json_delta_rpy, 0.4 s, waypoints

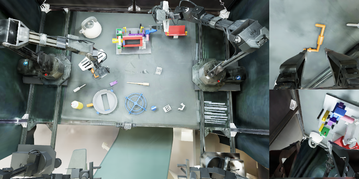R 276 -98 155, 21 79 -58, -88 -10 -46, 64. L 22 219 70, -3 13 -99, -66 75 11, 40. Camera -291 -28 1016, 18 0 -98, 4 -100 0

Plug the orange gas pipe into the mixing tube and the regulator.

{"right": {"position": {"x": -0.1, "y": 0.0, "z": -0.3}, "rotation": {"roll": 0.0, "pitch": 0.1, "yaw": 0.1}}, "left": {"position": {"x": -25.1, "y": 14.0, "z": -15.5}, "rotation": {"roll": 2.0, "pitch": -9.9, "yaw": -11.7}, "grip": 0.63}}
